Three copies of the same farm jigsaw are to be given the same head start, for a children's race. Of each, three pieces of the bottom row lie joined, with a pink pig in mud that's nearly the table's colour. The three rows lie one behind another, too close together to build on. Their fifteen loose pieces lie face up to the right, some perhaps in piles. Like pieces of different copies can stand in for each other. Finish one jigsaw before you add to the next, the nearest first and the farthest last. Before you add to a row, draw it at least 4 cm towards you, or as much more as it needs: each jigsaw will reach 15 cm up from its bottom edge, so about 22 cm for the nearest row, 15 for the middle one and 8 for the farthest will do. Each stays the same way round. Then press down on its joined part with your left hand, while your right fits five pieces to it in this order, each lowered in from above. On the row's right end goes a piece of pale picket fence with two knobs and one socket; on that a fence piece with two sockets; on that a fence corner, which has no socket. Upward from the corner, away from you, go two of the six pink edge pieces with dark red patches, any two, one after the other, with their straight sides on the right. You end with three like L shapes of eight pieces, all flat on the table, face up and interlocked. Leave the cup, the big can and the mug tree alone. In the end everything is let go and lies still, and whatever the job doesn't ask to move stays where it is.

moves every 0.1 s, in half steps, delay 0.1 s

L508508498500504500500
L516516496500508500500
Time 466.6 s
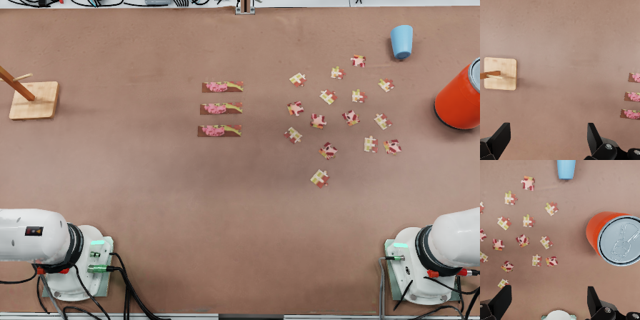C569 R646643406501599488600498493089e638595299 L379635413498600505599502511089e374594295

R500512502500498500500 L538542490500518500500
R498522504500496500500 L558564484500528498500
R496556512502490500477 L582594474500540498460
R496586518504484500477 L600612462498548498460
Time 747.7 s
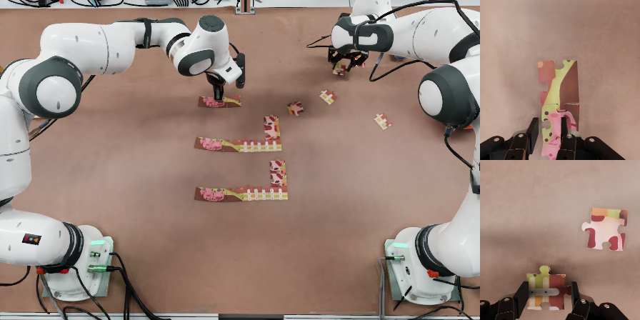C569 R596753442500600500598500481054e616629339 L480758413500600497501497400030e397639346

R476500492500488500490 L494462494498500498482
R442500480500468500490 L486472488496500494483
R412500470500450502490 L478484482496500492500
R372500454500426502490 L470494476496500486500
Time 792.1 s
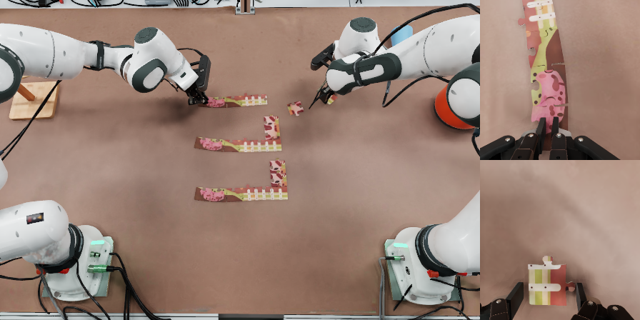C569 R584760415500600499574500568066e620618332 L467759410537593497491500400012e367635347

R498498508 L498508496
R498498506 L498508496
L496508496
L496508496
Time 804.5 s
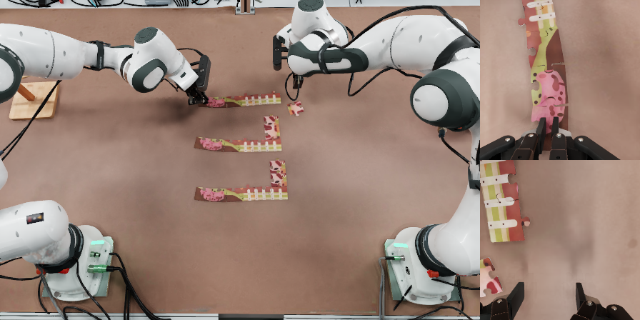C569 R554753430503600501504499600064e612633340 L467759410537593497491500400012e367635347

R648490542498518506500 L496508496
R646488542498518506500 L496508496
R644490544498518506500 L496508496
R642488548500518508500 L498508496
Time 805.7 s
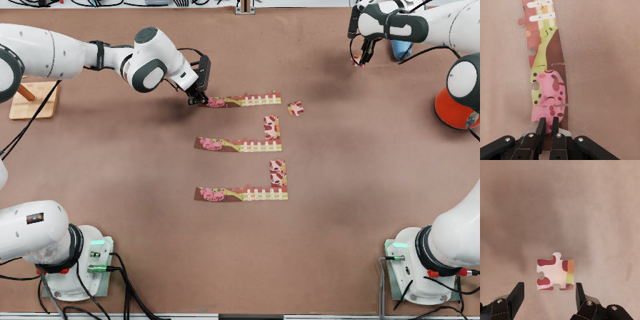C569 R618752455503600500525499597064e635636347 L467759410537593497491500400012e367635347

R494528504498504506500 L496508496
R492520502500502506500 L498508496
R492514502500502506500 L496508496
R492506504500502506500 L496508496
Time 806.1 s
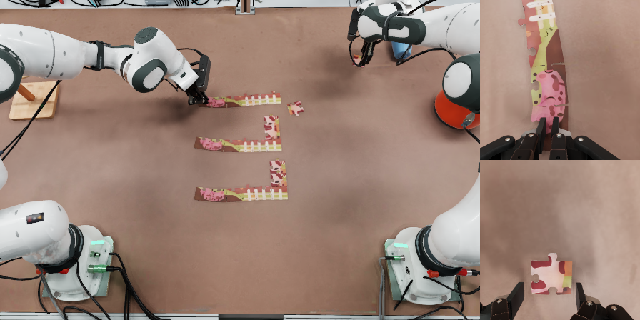C569 R619756455503600499526500597064e635639348 L467759410537593497491500400012e367635347

R492502504502502506500 L496508496
R492500504502502506500 L496508496
R492500504502502506500 L496508496
R492500504502502506500 L496508496
R492500504502502506500 L498508496
R492500504502502506500 L496508496
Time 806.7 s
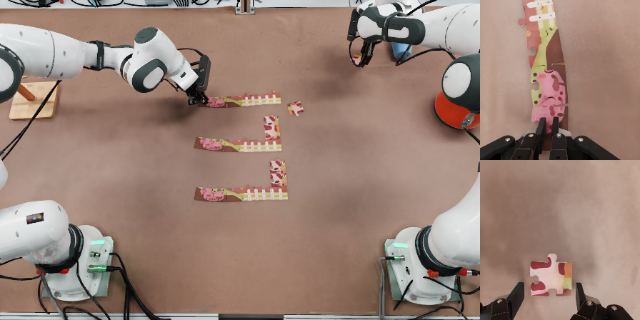C569 R619757455502600499526500597064e635640349 L467759410537593497491500400012e367635347

R496502502 L496508496
L496508496
L496508496
L496508496
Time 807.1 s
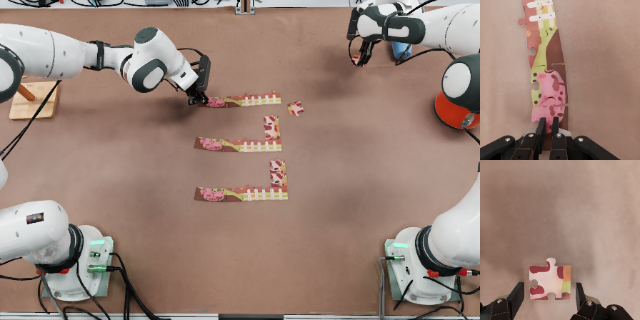C569 R617757456500600500526500596064e635640349 L467759410537593497491500400012e367635347

R502500498 L496508496
L496508496
L496508496
L498508496
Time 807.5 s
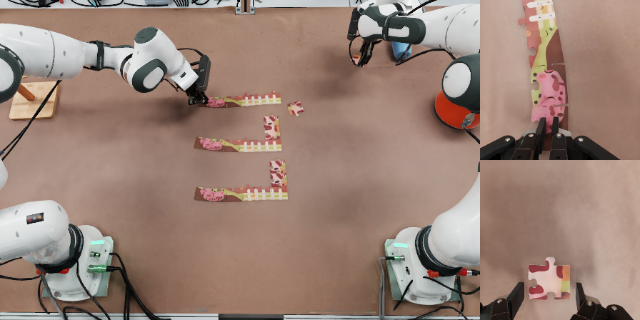C569 R618757456500600500527500596064e635640349 L467759410537593497491500400012e367635347

L496508496
L496508496
R498504496 L496508496
R498506496 L496508496
R498510496 L496508496
R498514494 L496508496
R498516494 L496508496
R498514496 L496508496
R500510496 L496508496
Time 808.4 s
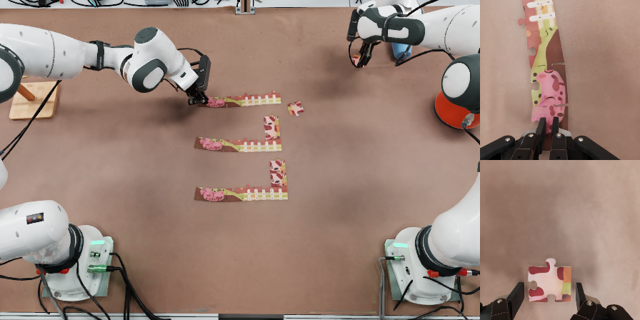C569 R618759456500600500527500596064e635641349 L467759410537593497491500400012e367635347

R500508498 L496508496
R500504498 L496508496
L496508496
L496508496
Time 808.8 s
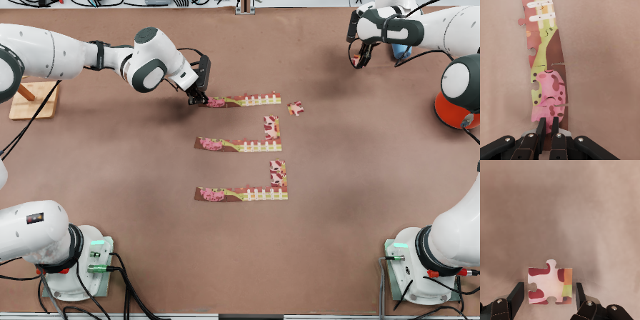C569 R618760456500600500527500596064e635641349 L467759410537593497491500400012e367635347

L496508496
L496508496
L496508496
L496508496
L496508496
L496508496
L496508496
L496508496
L496508496
L496508496
R502500500500502500476 L496508496
R500500500500502500476 L496508496
R500500500500502500477 L496508496
R500500500500502500489 L496508496
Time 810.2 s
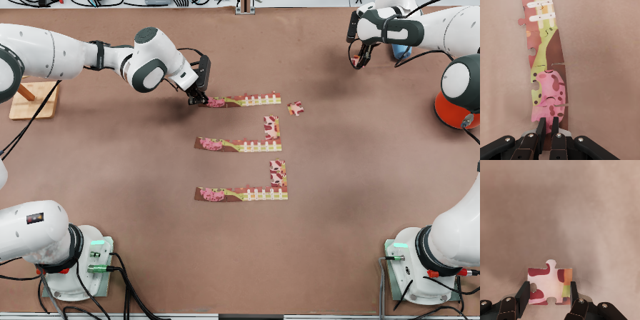C569 R618760455500600500527500596051e635641349 L467759410537593497491500400012e367635347

R500500500500502500489 L498508496
R500500500500502500489 L496508496
L496508496
L496508496
L496508496
L496508496
L496508496
L496508496
L496508496
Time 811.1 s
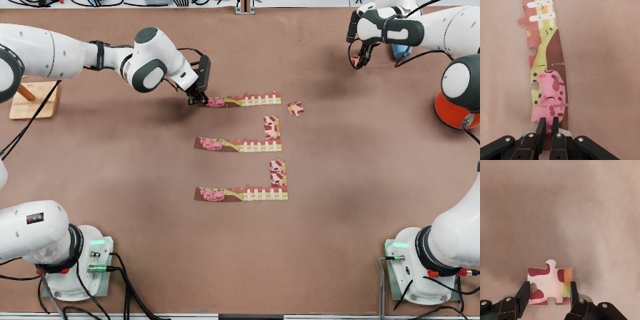C569 R618760455500600500527500596051e635641349 L467759410537593497491500400012e367635347

L496508496
L496508496
L496508496
L496508496
L496508496
L496508496
L496508496
L496508496
L496508496
L496508496
R500494500 L496508496
R500486500 L496508496
R488476496500504500490 L496508496
R478464492500508500490 L496508496
R446458478498522498490 L496508496
R420458464498534498490 L496508496
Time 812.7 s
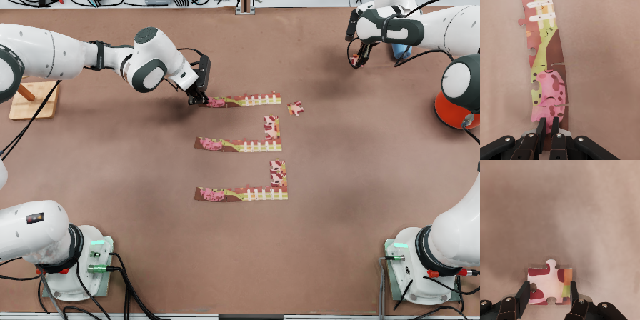C569 R616758456499600501531500595051e635640349 L467759410537593497491500400012e367635347

R382468444496548498490 L496508496
R354476430496558498490 L496508496
R342482424498564496490 L496508496
R342486426498568496490 L496508496
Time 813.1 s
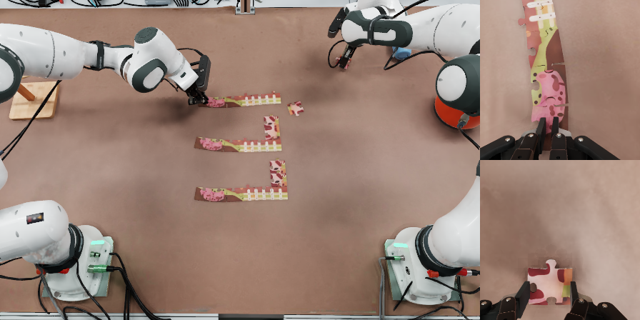C569 R597755450498600500553501585051e628637346 L467759410537593497491500400012e367635347

R348488428500570496490 L496508496
R352488432500570496490 L496508496
R354486436500572498490 L496508496
R354486438500572498490 L496508496
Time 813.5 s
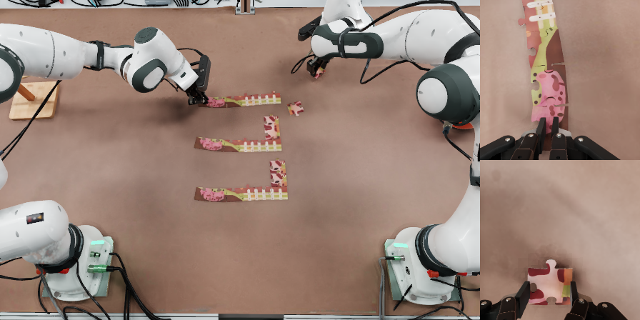C569 R571755439499600499580501560051e615634342 L467759410537593497491500400012e367635347

R352486442502570498490 L496508496
R352486444502570498490 L496508496
R366488454502562498490 L496508496
R378490466502556498490 L496508496
